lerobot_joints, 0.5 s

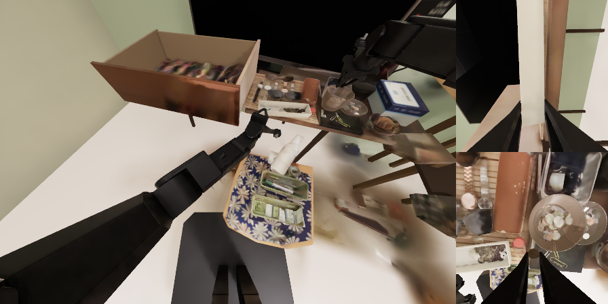R joints -86 47 94 -62 -94 -27 65, 709 -424 137, 27 -7 -96, -21 -98 1, 15. L joints 32 5 -52 58 -68 7 -19, 673 -139 21, 89 -46 -1, 0 0 -100, 30. Torso joints 128. Base. Camera 219 25 437, 51 0 -86, 0 -100 0
{"right_j1.pos": -85.9, "right_j2.pos": 47.2, "right_j3.pos": 94.1, "right_j4.pos": -61.8, "right_j5.pos": -94.1, "right_j6.pos": -26.6, "right_j7.pos": 65.5, "right_grip.pos": 15, "left_j1.pos": 32.0, "left_j2.pos": 5.4, "left_j3.pos": -52.2, "left_j4.pos": 57.7, "left_j5.pos": -68.2, "left_j6.pos": 6.7, "left_j7.pos": -19.0, "left_grip.pos": 30, "t1.pos": 128.1, "forward.pos": 0.0, "left.pos": 0.0, "turn_left.pos": 0.0}

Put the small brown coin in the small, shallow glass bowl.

{"right_j1.pos": -82.3, "right_j2.pos": 56.7, "right_j3.pos": 91.7, "right_j4.pos": -55.1, "right_j5.pos": -93.4, "right_j6.pos": -15.2, "right_j7.pos": 53.7, "right_grip.pos": 10, "left_j1.pos": 31.8, "left_j2.pos": 5.8, "left_j3.pos": -52.3, "left_j4.pos": 57.2, "left_j5.pos": -68.3, "left_j6.pos": 7.3, "left_j7.pos": -18.9, "left_grip.pos": 22, "t1.pos": 128.1, "forward.pos": 0.0, "left.pos": 0.0, "turn_left.pos": 0.0}
